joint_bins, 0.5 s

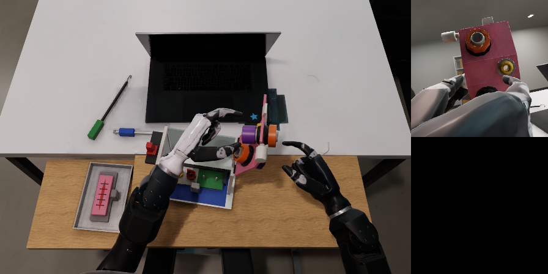R joints -19 -31 13 -4 46 7 11, 445 -161 223, 11 90 43, 98 -3 -18, 55, tips 11 85 165, 12 157 178, -5 101 117, -19 108 113, -38 117 110. L joints -33 -1 -11 -1 15 -1 -12, 474 -52 265, 8 -100 -3, 76 4 65, 53, tips 10 96 159, 11 168 162, 26 112 111, 34 109 111, 57 108 108. Camera 133 -19 880, 47 4 -88, 9 -100 0

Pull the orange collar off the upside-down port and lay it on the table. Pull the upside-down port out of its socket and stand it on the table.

119 122 126 114 118 132 119 242 128 128 128 128 128 128 128 128 128 128 128 128 128 128 128 128 130 118 130 136 117 147 231 128 128 128 128 128 128 128 128 128 128 128 128 128 128 128
